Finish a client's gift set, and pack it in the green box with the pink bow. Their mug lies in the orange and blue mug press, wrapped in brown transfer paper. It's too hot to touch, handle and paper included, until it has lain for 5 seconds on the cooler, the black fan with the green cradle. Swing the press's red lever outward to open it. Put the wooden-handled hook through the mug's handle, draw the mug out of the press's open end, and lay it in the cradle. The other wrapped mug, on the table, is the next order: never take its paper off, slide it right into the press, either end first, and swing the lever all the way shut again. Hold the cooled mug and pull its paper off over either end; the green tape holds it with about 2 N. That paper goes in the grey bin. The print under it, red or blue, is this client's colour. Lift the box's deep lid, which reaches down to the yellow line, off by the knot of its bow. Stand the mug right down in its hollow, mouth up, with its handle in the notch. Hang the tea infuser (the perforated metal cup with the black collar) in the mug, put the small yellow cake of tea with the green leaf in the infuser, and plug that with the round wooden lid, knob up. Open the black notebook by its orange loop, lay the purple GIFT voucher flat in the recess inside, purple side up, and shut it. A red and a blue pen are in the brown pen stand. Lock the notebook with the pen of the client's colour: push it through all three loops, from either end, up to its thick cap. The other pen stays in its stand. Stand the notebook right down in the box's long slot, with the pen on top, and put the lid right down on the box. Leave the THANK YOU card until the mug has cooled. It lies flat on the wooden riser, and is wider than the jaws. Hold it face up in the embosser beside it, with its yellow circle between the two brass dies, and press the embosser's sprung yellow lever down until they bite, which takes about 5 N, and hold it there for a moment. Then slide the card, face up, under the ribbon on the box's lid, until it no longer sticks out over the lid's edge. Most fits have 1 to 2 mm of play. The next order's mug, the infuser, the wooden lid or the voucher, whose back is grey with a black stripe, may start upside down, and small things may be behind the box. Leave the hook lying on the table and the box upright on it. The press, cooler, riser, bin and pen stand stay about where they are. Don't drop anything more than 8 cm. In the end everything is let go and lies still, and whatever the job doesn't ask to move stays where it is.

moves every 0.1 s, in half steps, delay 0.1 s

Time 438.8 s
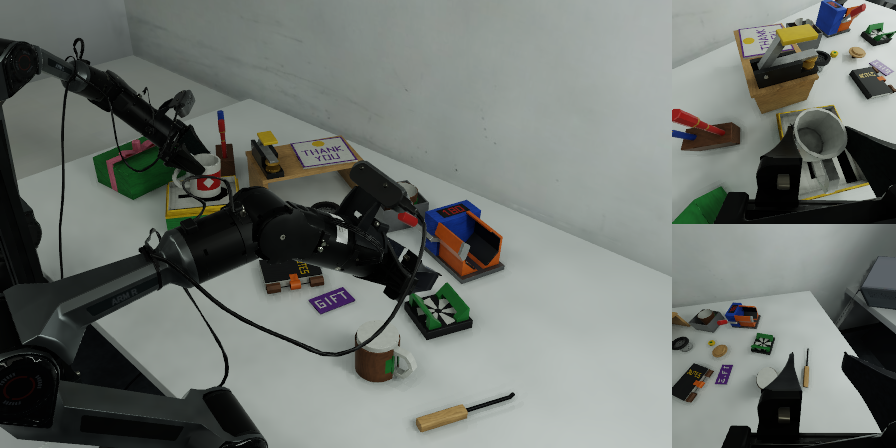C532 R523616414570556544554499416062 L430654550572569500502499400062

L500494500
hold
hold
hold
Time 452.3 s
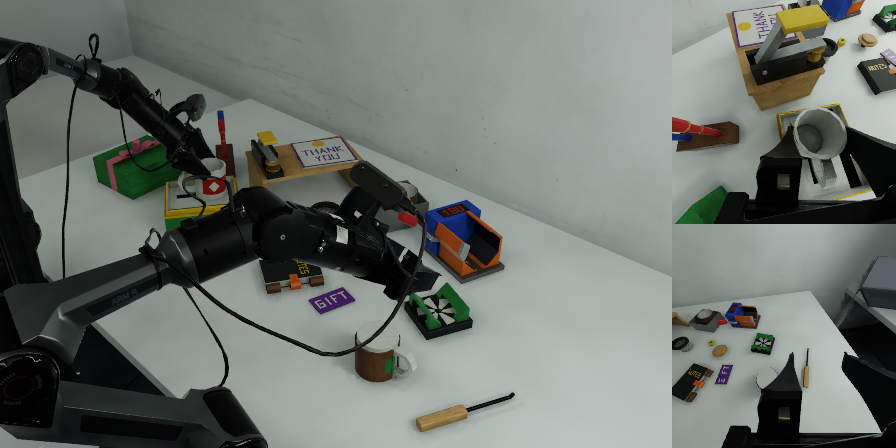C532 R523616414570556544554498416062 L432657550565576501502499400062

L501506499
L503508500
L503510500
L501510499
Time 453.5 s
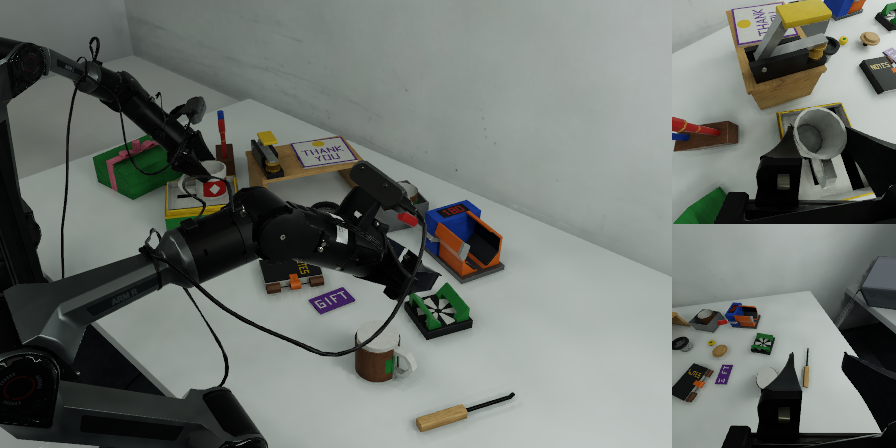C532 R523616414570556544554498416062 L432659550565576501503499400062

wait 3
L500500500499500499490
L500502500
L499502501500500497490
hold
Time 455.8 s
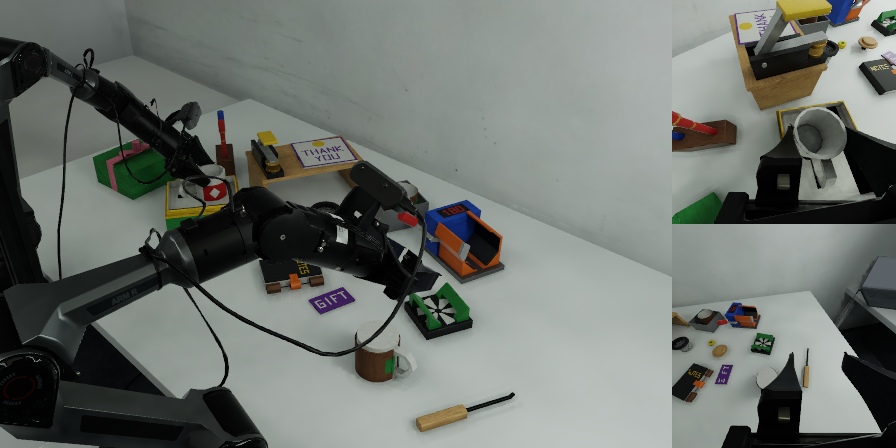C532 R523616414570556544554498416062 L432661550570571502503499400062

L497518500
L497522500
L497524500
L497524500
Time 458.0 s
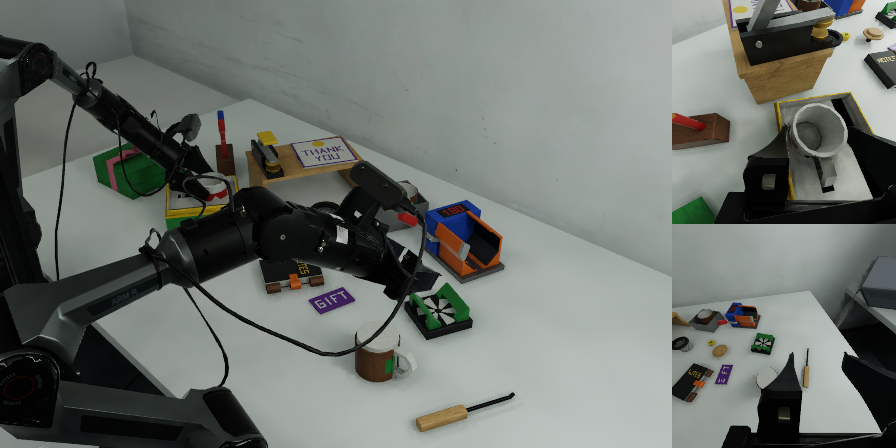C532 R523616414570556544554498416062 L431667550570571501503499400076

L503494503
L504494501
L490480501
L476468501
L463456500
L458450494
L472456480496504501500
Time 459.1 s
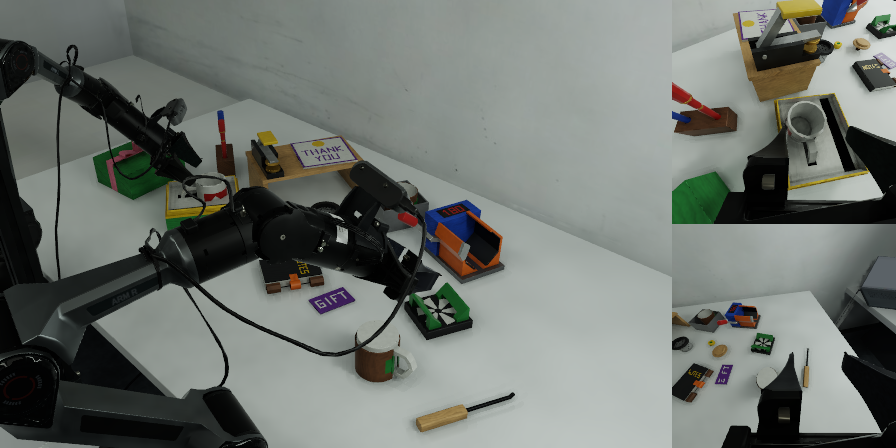C532 R523616414570556544554498416062 L426658547570572500505496400076

L574482375477506522500
L579486372486504528505
L581486376495502530505
L585480389508500526505
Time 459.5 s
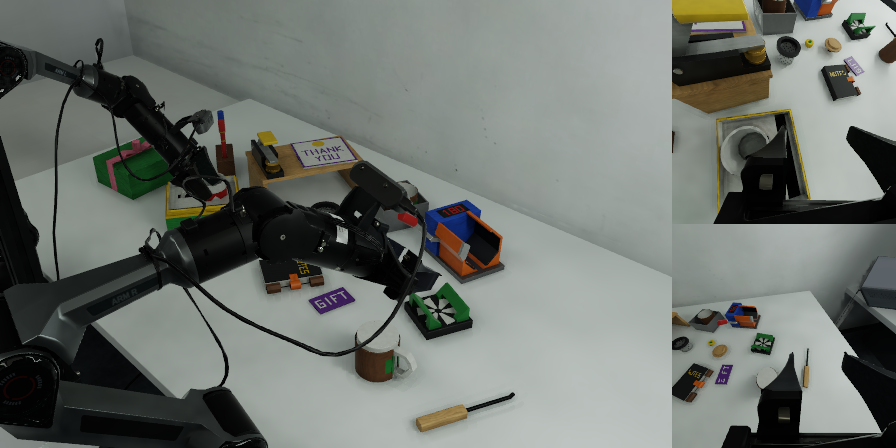C532 R523616414570556544554498416062 L439656525560579486500482402079

L589476399515498519500
L600468405523496509500
L610466409525496500500
L617468408524494493500
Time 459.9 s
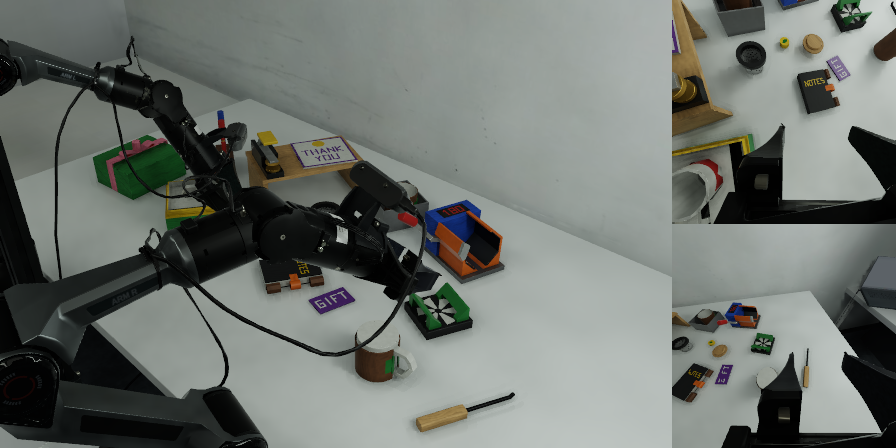C532 R523616414570556544554498416062 L454653506550586491500489401083

L620468408523496486500
L621468401519496479505
L620468397516498473505
L614474388510502470500
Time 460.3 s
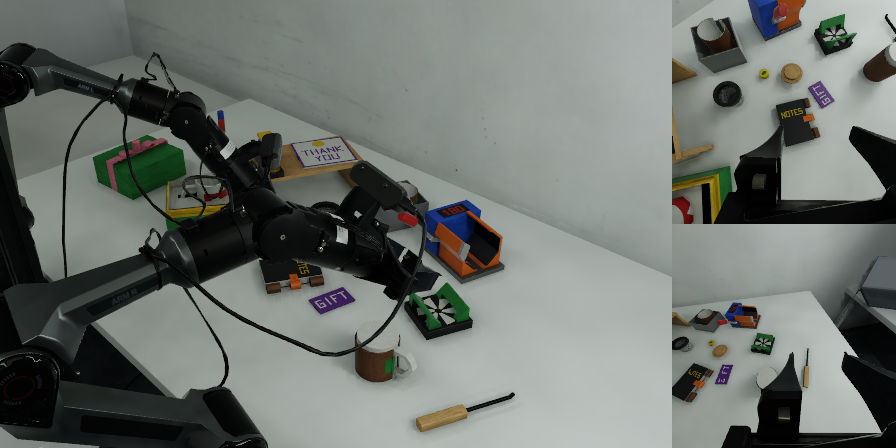C532 R523616414570556544554498416062 L473650488554584501500501400086

L610478381509504469500
L602484372503506469500
L596490367500508469500
L588502361497510472500
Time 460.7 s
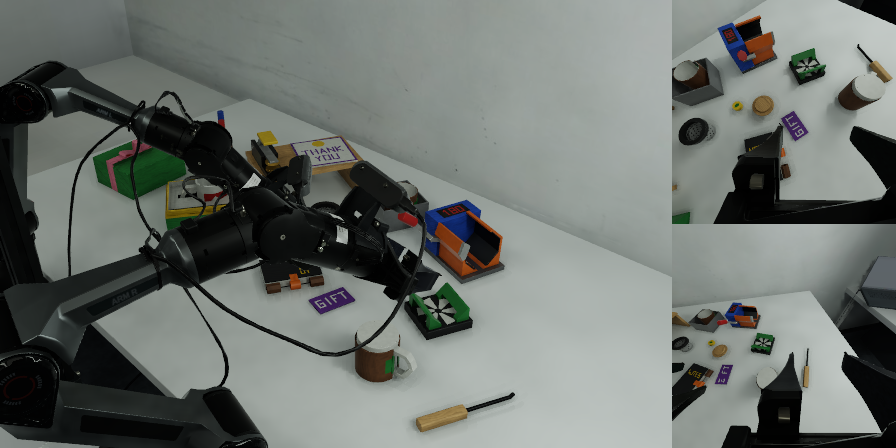C532 R523616414570556544554498416062 L490650468564576502498505400087

L579512358496512473500
L567520371495512477500
L555524385492510480500
L542518417493508484500
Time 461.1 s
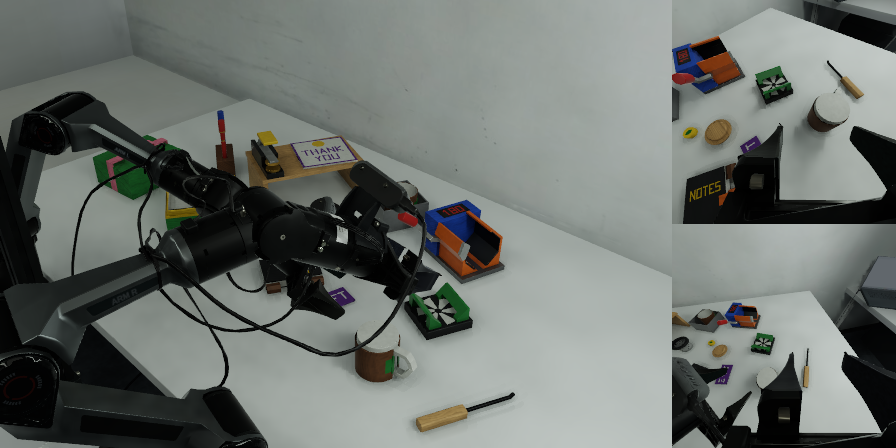C532 R523616414570556544554498416062 L501656446572569497493503400087

L535512441494506489500
L523498466497504491500
L516486482499504493500
L509482489499504493500
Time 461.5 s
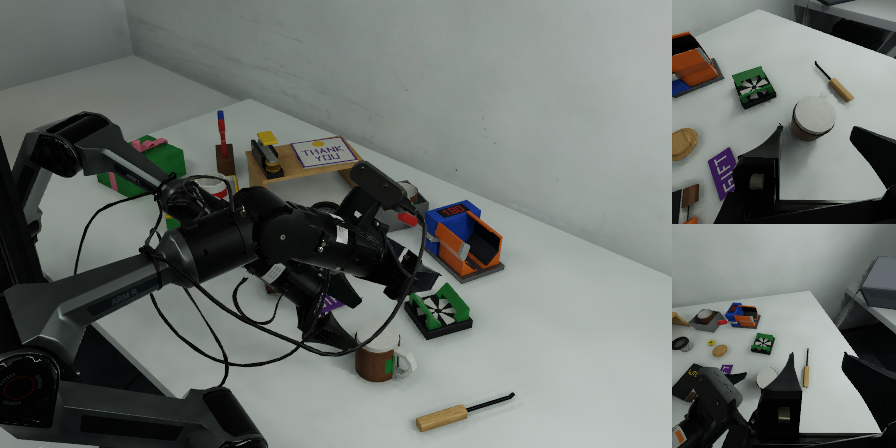C532 R523616414570556544554498416062 L505662438574567495492501400087

L509480492499504493500
L507480490499502493500
L506480492499504493500
L507484493500502494500
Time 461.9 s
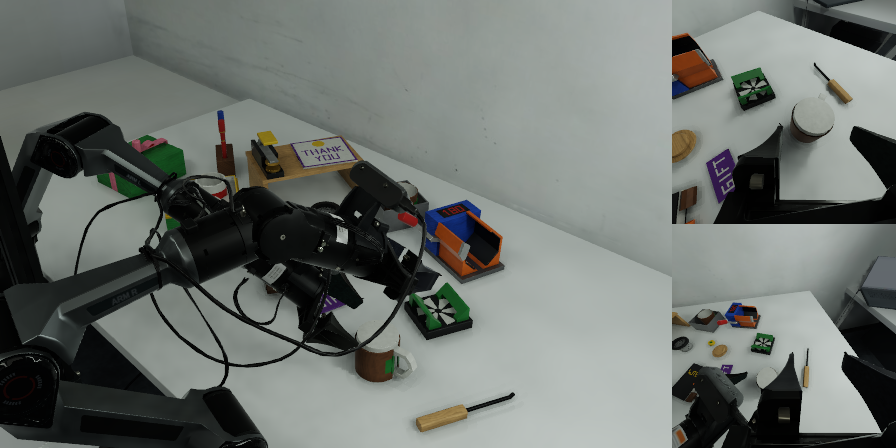C532 R523616414570556544554498416062 L506661437574567494491501400087

L504486493
L503490497
L500496500
L500498500
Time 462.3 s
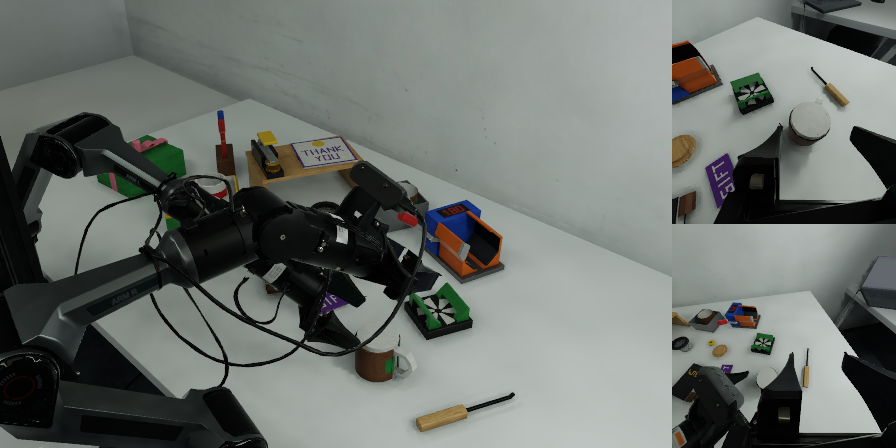C532 R523616414570556544554498416062 L507660436576565493490501400087

hold
L511504497
L524510496499502499500
L531522498
L533536499
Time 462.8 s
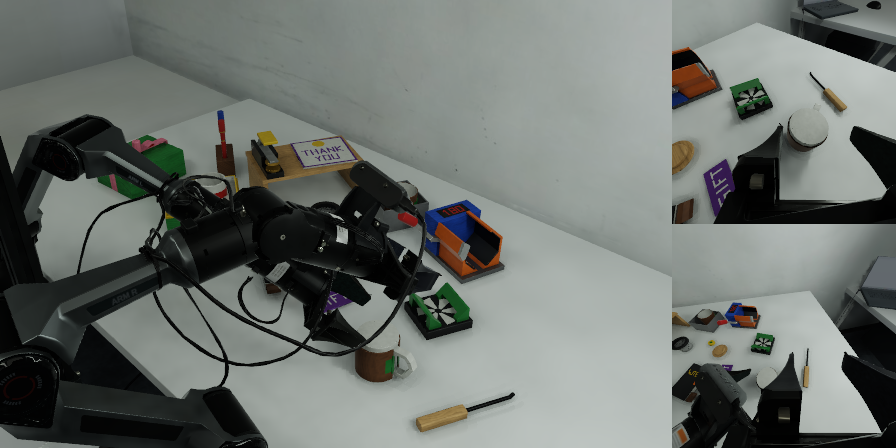C532 R523616414570556544554498416062 L509659435577563492490501401087

L530538502
L527536505
L521530507
L518526507
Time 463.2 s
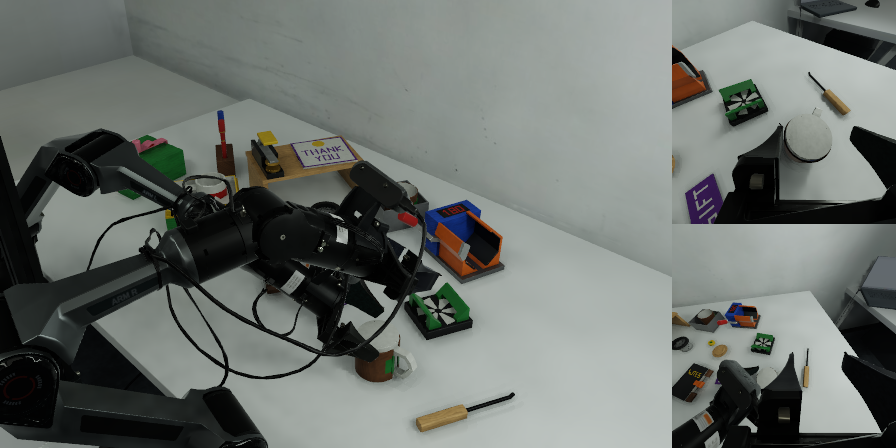C532 R523616414570556544554498416062 L514663433577563491488500401087

L511522509
L504518510
L500518511501498504495
L497516511501498504495
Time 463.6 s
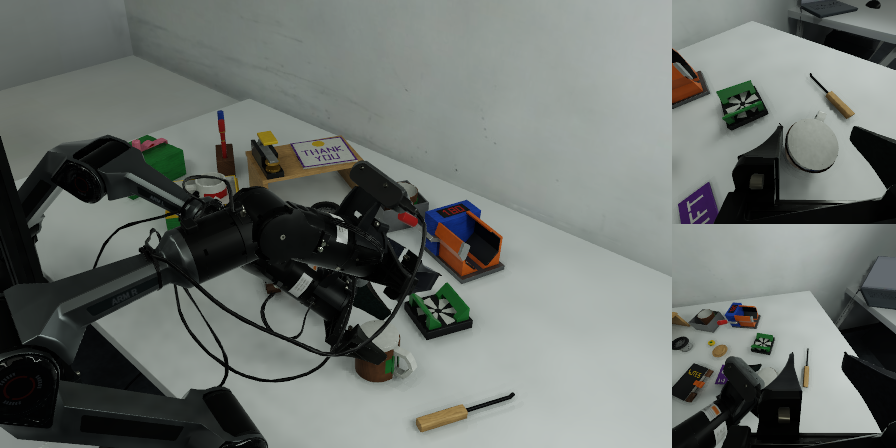C532 R523616414570556544554498416062 L516664434577563491488500401086

L497516511501498504490
L498516510501498504490
L498516510501498504490
L499514507501498504490
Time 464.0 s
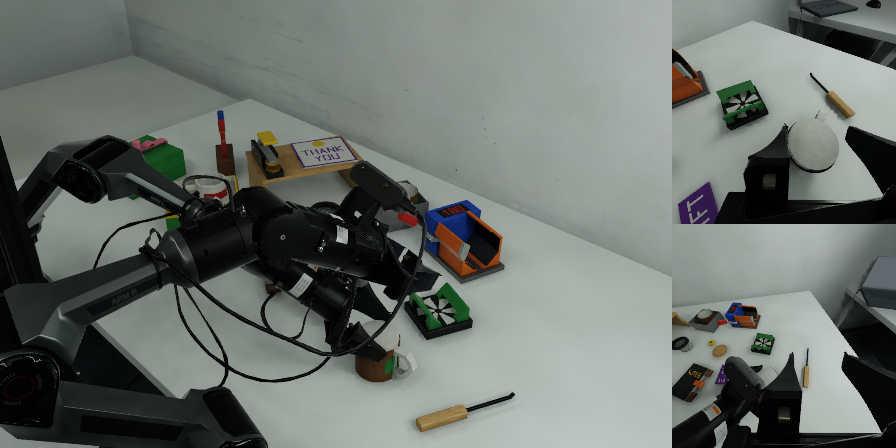C532 R523616414570556544554498416062 L516664434577563491488500401074

L497510506500498503490
L497504503501500501490
L497502500501500501490
L497504500501500501490
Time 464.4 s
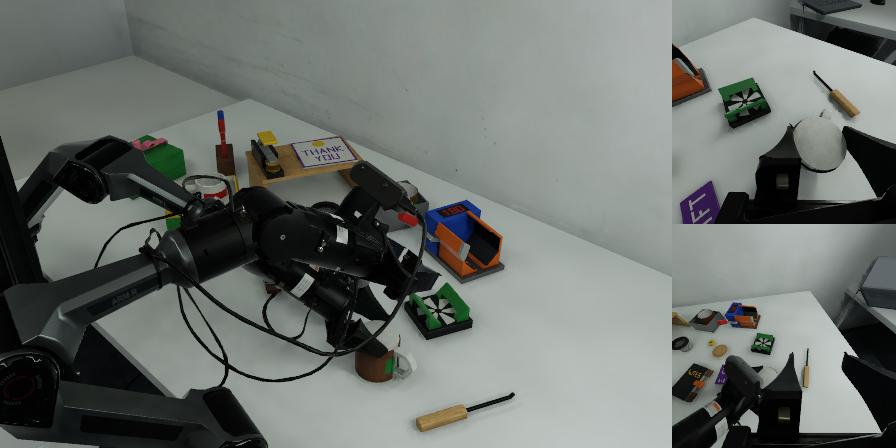C532 R523616414570556544554498416062 L516665435577564492489500401062

L497504500501500501490
L497504500501500501495
L497504500501500501495
L497504500501500501495
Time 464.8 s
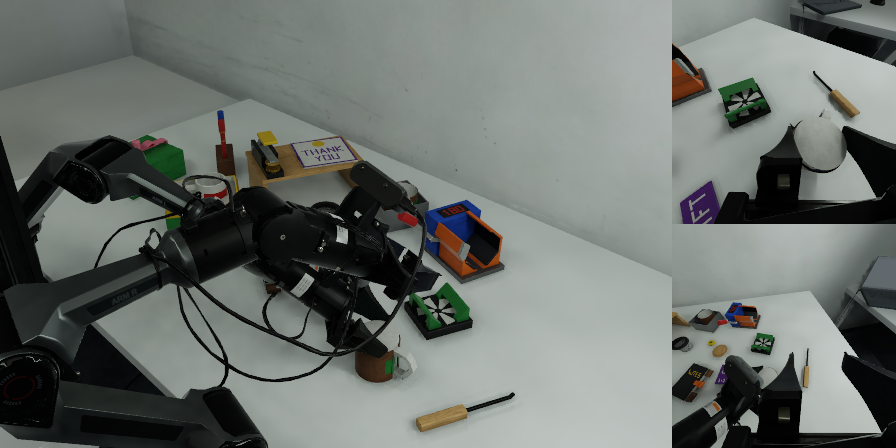C532 R523616414570556544554498416062 L516665435577564492489500401062

L497504500501500501505
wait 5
L499488499500500500490
L499474499
L499458499
L503442497
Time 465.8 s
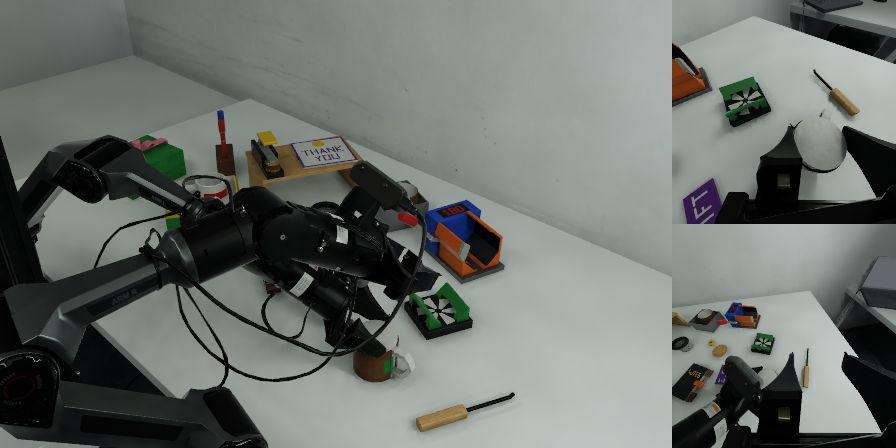C532 R523616414570556544554498416062 L515665435576565493489501401062

L507436504
L510428510497500494490
R513500510507504501500 L512430527496500496490
R525500523516506502500 L514434548497500497490
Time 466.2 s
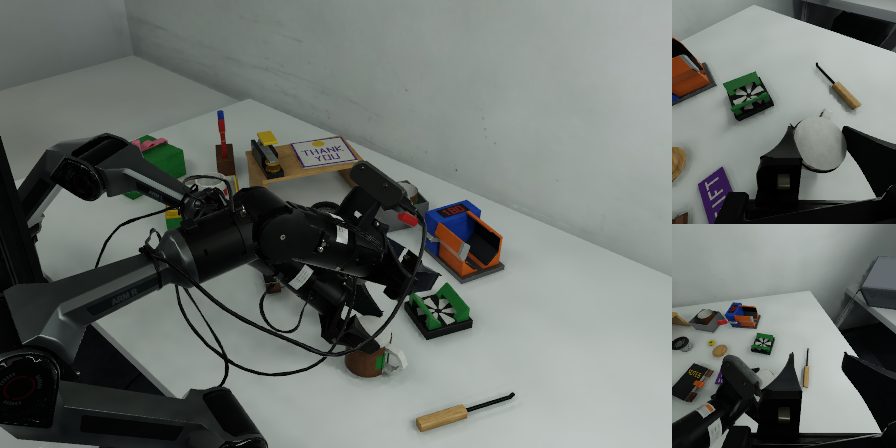C532 R523616414570556544554499416062 L513664436571570495489503401062

R545502551530510502500 L512448575497500503490
R559504574544512502500 L509458598499500507490
R555510608561508508500 L500466612498504510490
R548514632571504512500 L494470617497506511490
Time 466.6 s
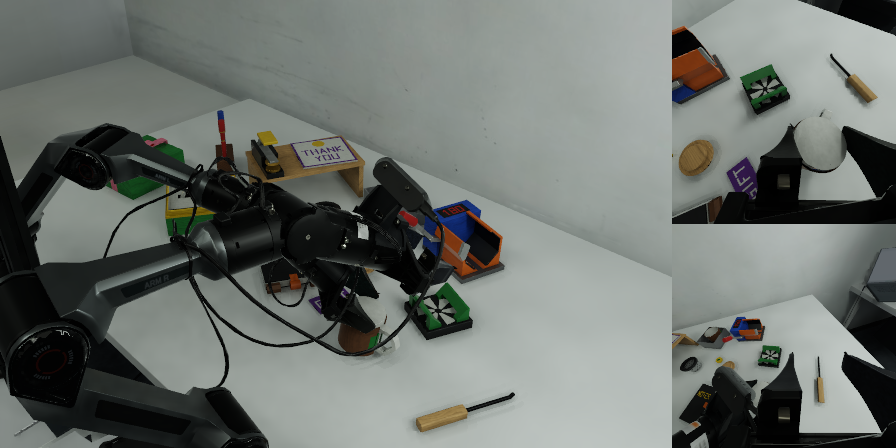C532 R530618423571551549549514414062 L512663448564577495489504401062

R519520649575494522500 L486468617491512511490
R495524653577484528500 L479468616489516511490
R464532644572476536505 L472454611482524504490
R439536641570468546505 L469442609477528497490
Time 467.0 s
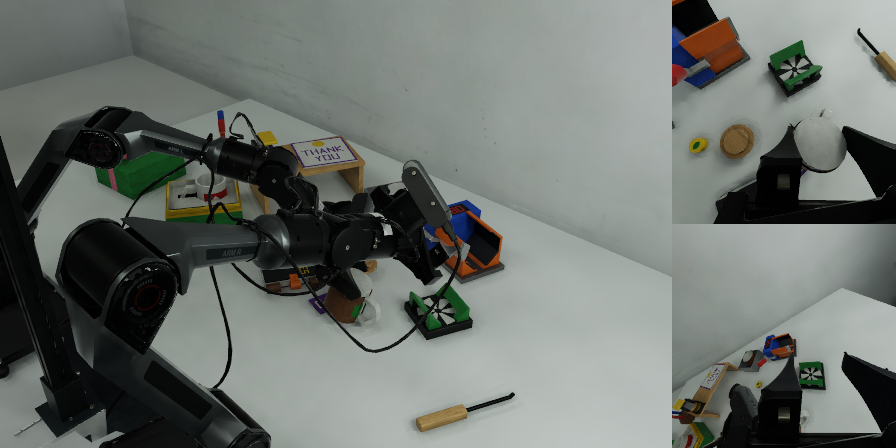C532 R534624446564537567546551428063 L506664467552585488481497402062

R412540631563460553500 L473420599473532481490
R401538611556458557500 L476402593471534470490
R393536591549458561500 L483384583475534457490
R389534578542458563500 L486374575477532450490
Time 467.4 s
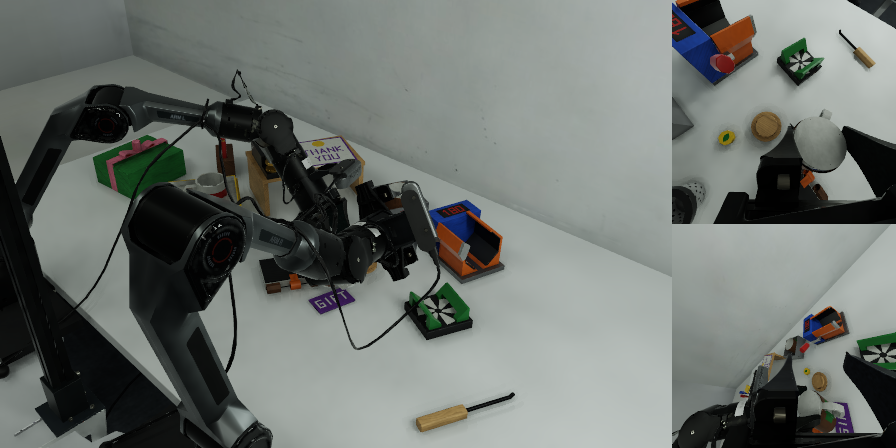C532 R522632467539526588536584460066 L499657484550579465464482409062

R397528558532462558500 L494378565482524447490
R410522546525468551500 L495386552488518450490
R435514533517476537500 L500406540492510457490
R453508526511482526500 L500422531495506466490
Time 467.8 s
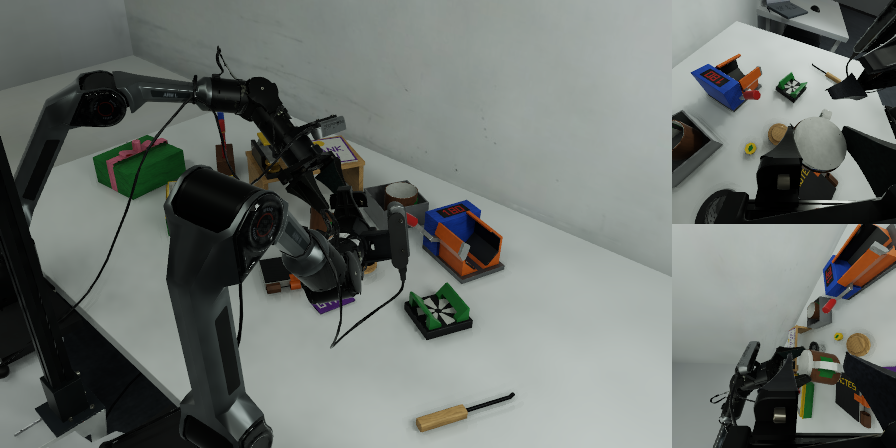C532 R506638477513518597512597481066 L497642494560562450447483417062

R473504515505490514500 L504442521497502477490
R486498508503496506500 L504456516499498484490
R496494504 L506464511500496489490
R500492503 L507466510502496490490
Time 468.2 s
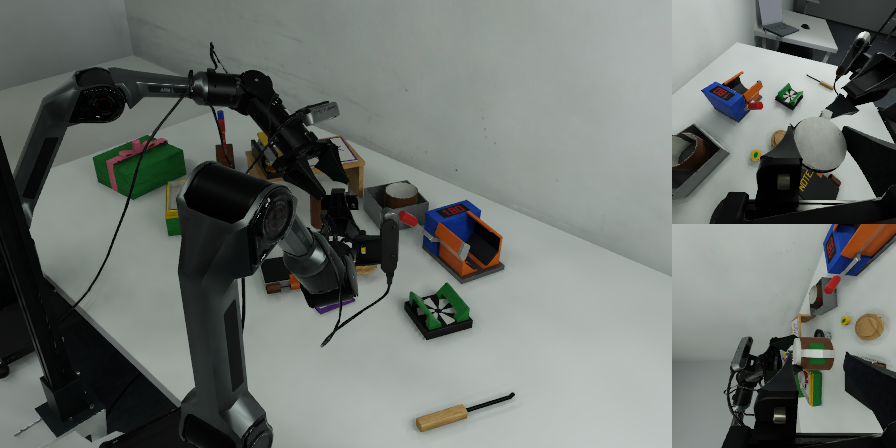C532 R501640479507516598504599483066 L497638496563555446443486419062

R501492501 L507466510502496490490
R501494501 L507466513500494492490
R501494501 L507470510500496492490
R501494501 L507478507501496493490
